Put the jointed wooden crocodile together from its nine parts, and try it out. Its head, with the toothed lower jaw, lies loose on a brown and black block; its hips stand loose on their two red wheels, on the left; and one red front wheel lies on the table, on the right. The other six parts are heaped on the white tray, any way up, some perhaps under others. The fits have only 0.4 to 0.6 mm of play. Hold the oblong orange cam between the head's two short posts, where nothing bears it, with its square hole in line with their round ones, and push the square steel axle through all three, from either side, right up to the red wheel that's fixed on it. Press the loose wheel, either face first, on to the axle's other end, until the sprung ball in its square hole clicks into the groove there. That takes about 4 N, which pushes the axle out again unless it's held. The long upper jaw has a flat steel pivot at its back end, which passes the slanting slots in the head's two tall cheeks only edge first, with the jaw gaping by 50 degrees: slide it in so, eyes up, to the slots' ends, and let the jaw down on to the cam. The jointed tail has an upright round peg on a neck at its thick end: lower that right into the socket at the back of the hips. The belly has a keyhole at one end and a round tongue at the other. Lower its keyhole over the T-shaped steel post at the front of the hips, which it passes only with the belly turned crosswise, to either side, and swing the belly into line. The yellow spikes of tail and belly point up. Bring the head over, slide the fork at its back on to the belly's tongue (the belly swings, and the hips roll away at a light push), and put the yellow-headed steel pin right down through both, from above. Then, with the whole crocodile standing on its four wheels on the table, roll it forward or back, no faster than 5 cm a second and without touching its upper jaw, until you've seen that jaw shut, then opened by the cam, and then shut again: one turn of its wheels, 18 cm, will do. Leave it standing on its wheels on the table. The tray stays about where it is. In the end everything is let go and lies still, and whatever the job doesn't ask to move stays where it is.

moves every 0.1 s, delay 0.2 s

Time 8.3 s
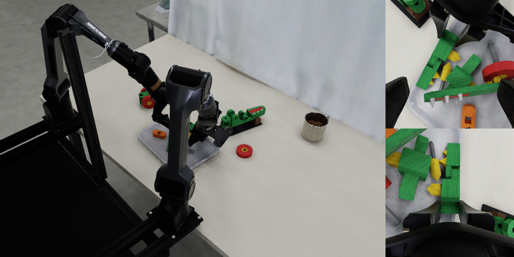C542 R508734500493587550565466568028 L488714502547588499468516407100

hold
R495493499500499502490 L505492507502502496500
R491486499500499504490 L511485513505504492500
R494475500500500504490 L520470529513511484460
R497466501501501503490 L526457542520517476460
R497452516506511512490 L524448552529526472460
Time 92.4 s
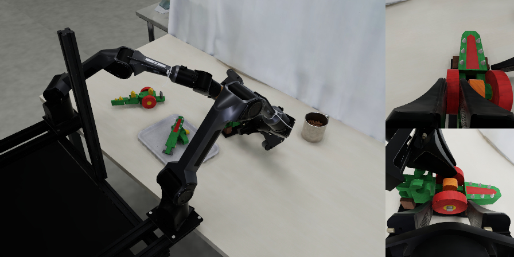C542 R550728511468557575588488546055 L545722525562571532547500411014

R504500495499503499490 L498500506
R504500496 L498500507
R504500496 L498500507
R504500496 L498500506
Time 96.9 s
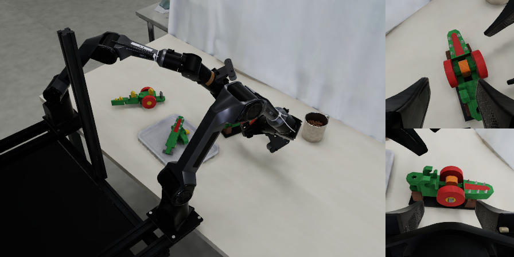C542 R552722504467557576587488547084 L534705516559577523503527404052

R496498497 L459511471518554527500
R496498497 L456514468515556526500
R497498498 L453517466512558523500
R498499499 L451519466509559522500
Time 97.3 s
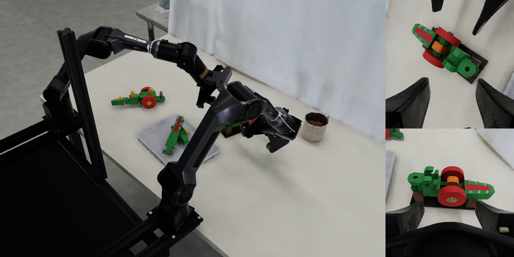C542 R552722503466557575587489548084 L521705506544589507435537434052

L446523465505560520500
L442526465502560520500
L439530468499555519500
L438533472496549519500
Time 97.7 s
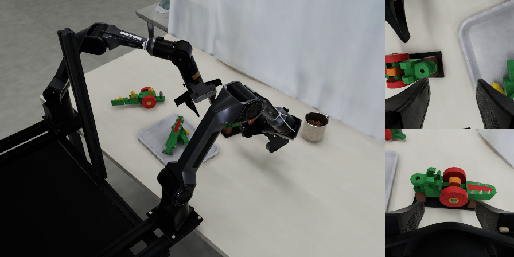C542 R551722503466557575587489548084 L508709498527596492405525483052

L445531479495537518500
L452528485496527516500
L460527490497518514500
L466528492497512512500
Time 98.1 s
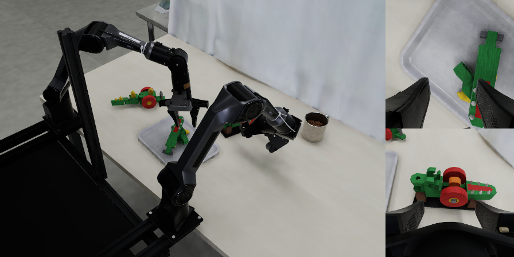C542 R551722503466557575587489548084 L492717491505598480404510527052

L474526493498507510500
L481525493499504508500
L488519494499502506500
L491515495500501505500
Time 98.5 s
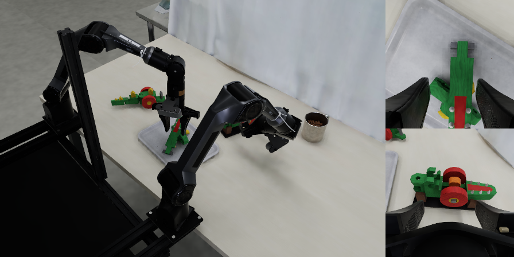C542 R551722503466557575587489548084 L485723490495598478407503536052

L492512497500501504500
L492510497500501504500
L491511498500501505500
L491510498500501505500
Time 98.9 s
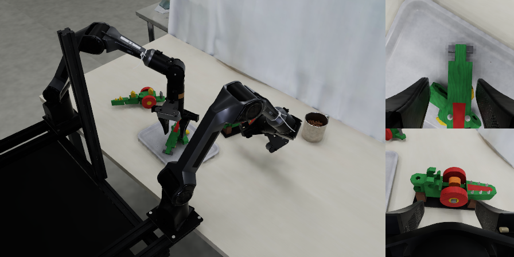C542 R551722503466557575587489548084 L485724489496598478407504536052

L492508498500501504500
L494505499500501503500
L496502499
L497501500
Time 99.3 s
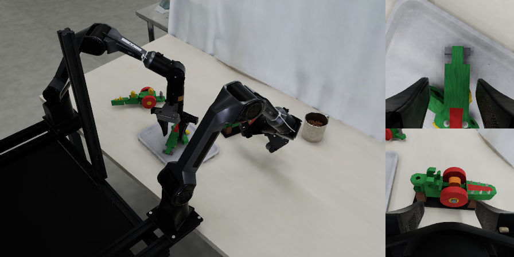C542 R551722503466557575587489548084 L483726489493597479407501536052

hold
hold
hold
hold
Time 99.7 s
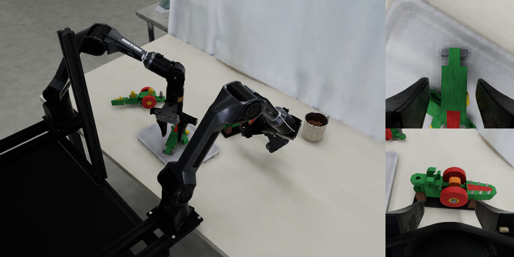C542 R551722503466557575587489548084 L483726489492597478407500537052

L499505499
L497510498
L498514497
L501516496
L503515496
L504513496
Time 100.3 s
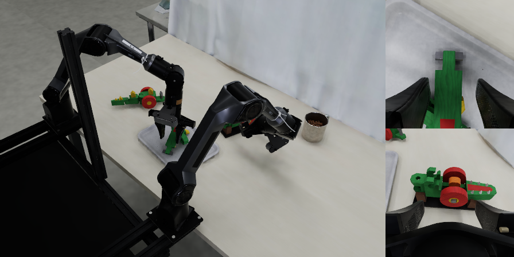C542 R551722503466557575587489548084 L481730488490597479407498537052

L504508498
L504504499
L504502500499499498460
L504501500499499498460
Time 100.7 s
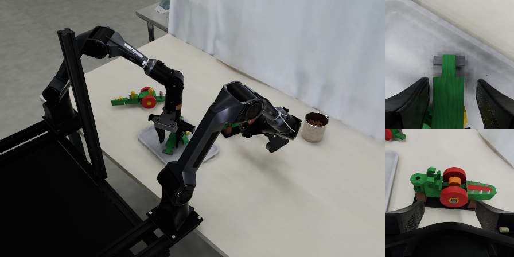C542 R551722503466557575587489548084 L481733487490597479407498537052

L504501500500499498462
L503501501500499499468
L502501501500499499468
L501501501500500499468
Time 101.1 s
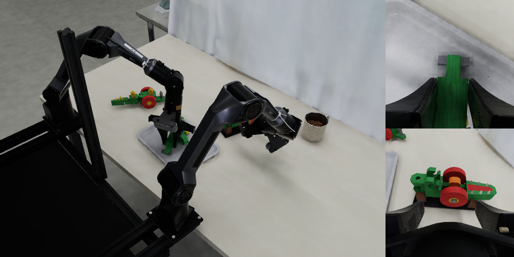C542 R551722503466557575587489548084 L481733487490597478407499537033

hold
hold
hold
hold
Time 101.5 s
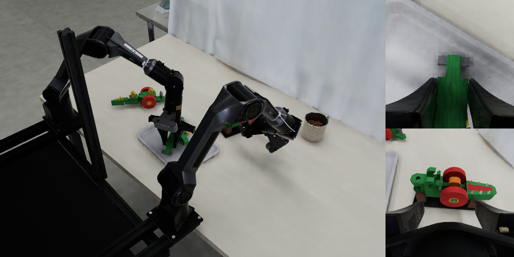C542 R551722503466557575587489548084 L481733487491597477407500537033

R503498500498498493500 L500487503502500500490
R505496501496496486500 L500474504503499501490
R513500498491492473462 L500466507500491502490
R520504496487488462462 L502459509497484503490
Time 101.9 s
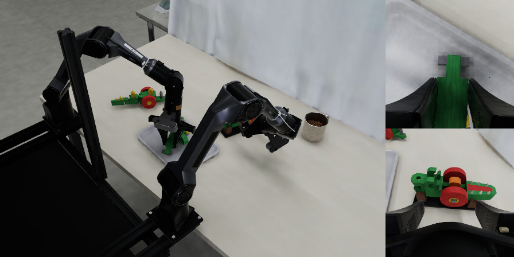C542 R552721502467559574586486550084 L481733487491597479407499537033

R530507494484484453475 L503463512491468506490
R537507493483482447495 L503469516487454510490
R543501496484480445500 L501474517484445514490
R546495500485478443500 L498477517482442517490
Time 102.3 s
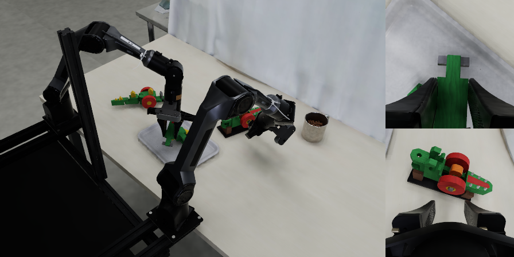C542 R557723500486580558565463567047 L482724491493595471401495510033

R545485507487476443500 L500478517481442519490
R542476514489474444500 L503477517480443519490
R534466525492471445500 L505476519480444520490
R527458534495469445500 L505476520479444520490
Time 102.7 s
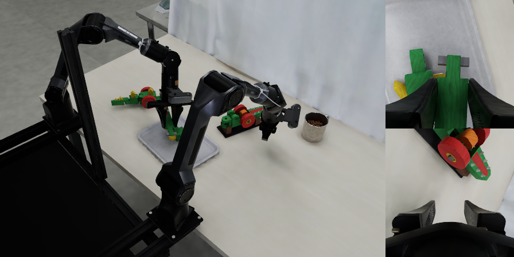C542 R572720501527585546510450586047 L481720499500586449423468445033

R513452545498467446500 L506476521478445521490
R501447552500465447500 L507476523476445521490
R483445558503463450500 L508476525475446521490
R470444561504461452500 L508476527474447521490
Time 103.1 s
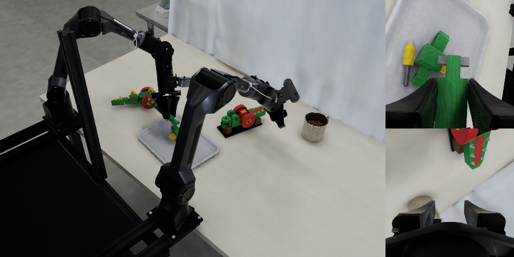C542 R577710511548568555460462583047 L482716507513577438470443423033

R456448559506461456500 L508476530472449521490
R446451556507461460500 L507476532471449521490
R434458549508461465500 L506477534469450520490
R427464544509461468500 L505477536468451520490
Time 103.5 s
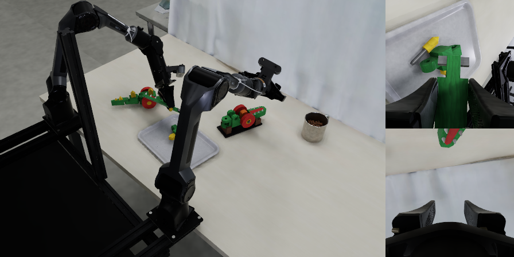C542 R564695531544541580414492551047 L483712519537564433537423448033

R420470536509461471500 L504479539466452519490
R416475530509461474500 L503480541465452518490
R412481521509461477500 L500483541465455516490
R410485515509461480500 L498485540465457514490
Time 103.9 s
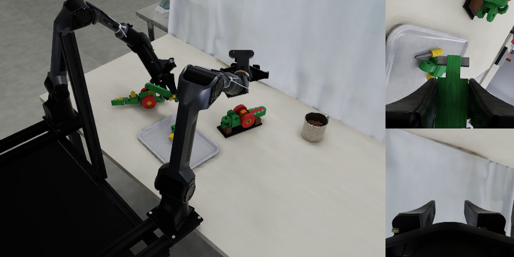C542 R545688541520527594402514517047 L483710530557555438568427498033

R408490505509461483500 L498488534469464511490
R408494499509461485500 L497489529473470508490
R410500490508462487500 L499490521481479504490
R412504483507462489500 L499490514486486502490
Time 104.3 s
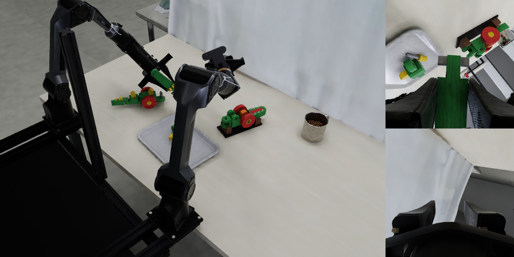C542 R518685545485520597408533479047 L481710542573547450569449552033

R422508479505466492500 L502489508492492500490
R431510476504469495500 L503489503496497498490
R445511478502475497500 L503488501498499497490
R455512479501479499500 L503488501499500497490
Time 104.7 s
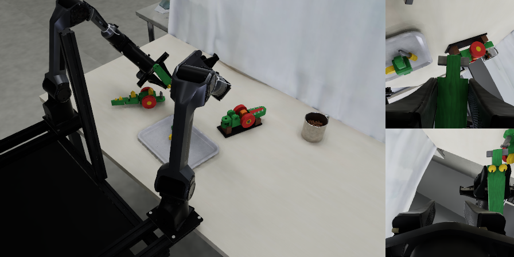C542 R494686540453518586426544450047 L480711545576546455564458565033

R464512486500483500500 L503488500499500497490
R468513492500486500500 L503488500499500497490
R475511500500491500500 L503489500499500497490
R481507507501495500500 L503491500499500497490
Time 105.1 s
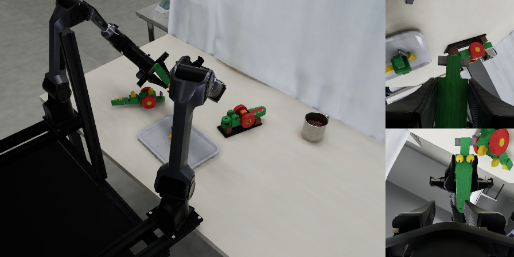C542 R483690536439520576437545437047 L480710545577546455563458565033

R488502507501497501500 L502493500
R493501505 L502496500
R497500504 L501498501
R497500503
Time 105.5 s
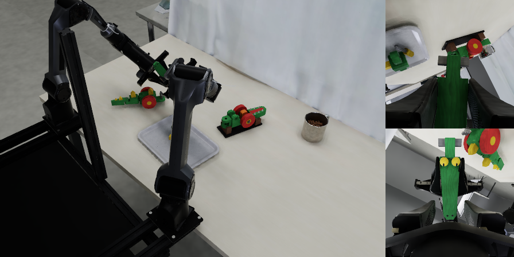C542 R478692536435521573440546434047 L480708545578544455562458566033

R498500503
R498500503
R498500502
R498499501
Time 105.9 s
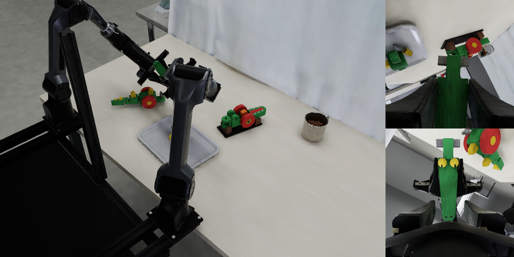C542 R478692537436521574440546435047 L480708545578543455562457566033

R498498500
R498498500
R498498499
R499499499
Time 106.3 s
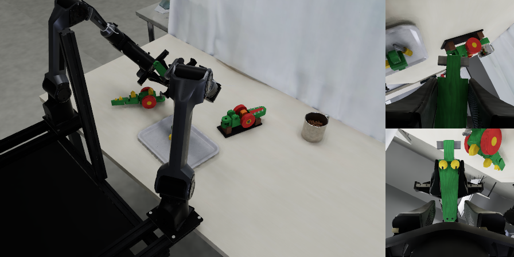C542 R478692537436520574439545435047 L480708545578543455562457566033

hold
hold
hold
hold
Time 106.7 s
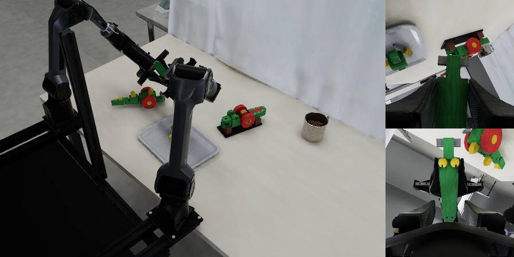C542 R478692537435519574439545435047 L480708545578543455562457566033

R495502505501499500500
R491503510502498501500
R488503513
R488502513
R489502512
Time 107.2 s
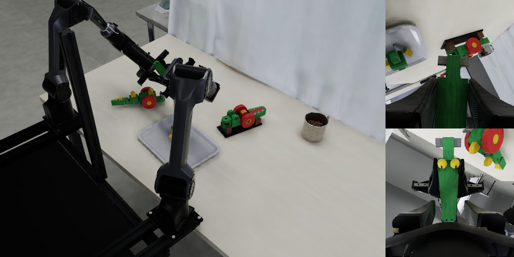C542 R476693540434518573440546434047 L480708545578543455562457566033

R491502512
R493503511
R495504510
R498504507
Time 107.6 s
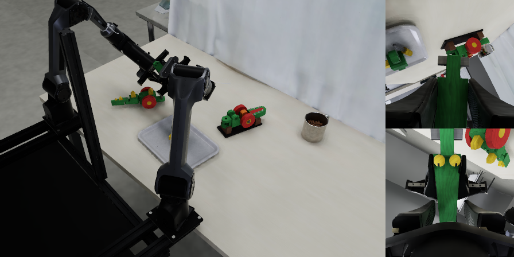C542 R472693543432516572441546434047 L480708545578543455562457566033

R501503505
R502503503499502499460
R503502502499502499460
R503502502499502499468
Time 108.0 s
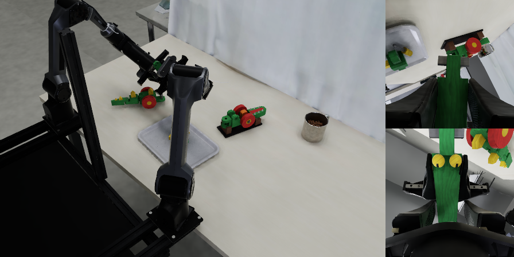C542 R471693544433516572440546434031 L480708545578543455562457565033

R501504501498501499474
R501504501499501499474
R501503501499501499474
R501503501
R501503500
R501503500
R501502500
hold
L500499499500500500530
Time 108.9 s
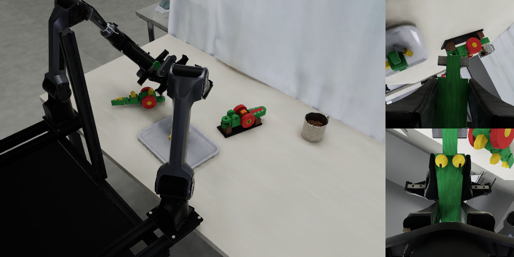C542 R471693545433516573440547435028 L480708545578543455562456565033

L500499499500500500530
L500499499500500500525
R498496498 L500500499500501500506
R498495499
R497495499
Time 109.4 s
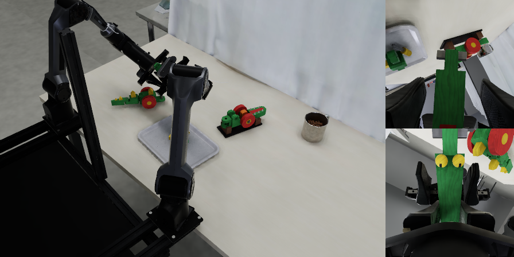C542 R472695545435519574440546435028 L481708545578543455561457566062

R497495499
R498497499 L491494499501503499500
R499498500 L482486499501505498500
L474483504501504499500
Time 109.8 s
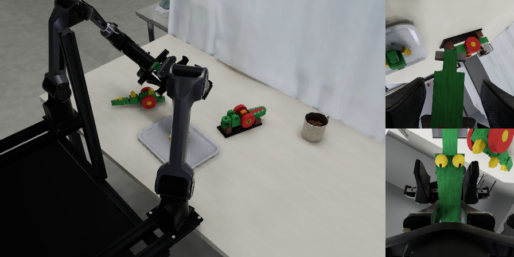C542 R471694545434518573440546435028 L480707545578542454562457566062

L470484508
L474491507
L479495504
L487499500
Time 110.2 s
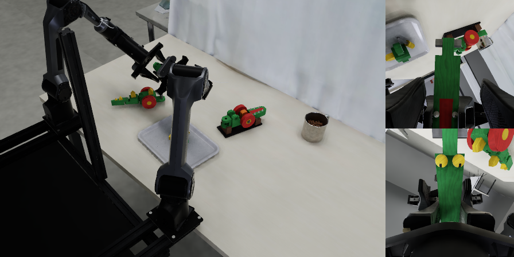C542 R471694545434518573440546434028 L472701549578541453562454563062

L492501498
L495502497
L496503497
L496503497
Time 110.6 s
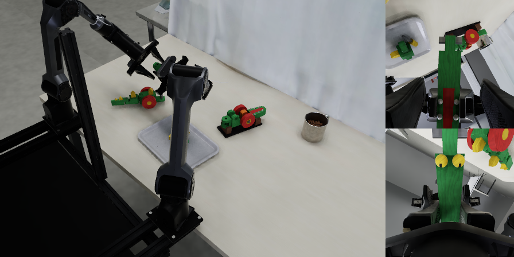C542 R471694545434518573440546434028 L471700549578541453563454563062

L496503497
L497502498
L499501499
hold
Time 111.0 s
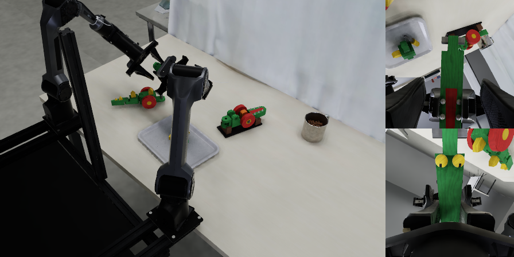C542 R471694545434518573440546435028 L470701549577542452563455563062

hold
R508493505499504500490
R516487511499508499490
R535481521494518500490
R551476530491527501490
R571476532487537504490 L507503498505504498500
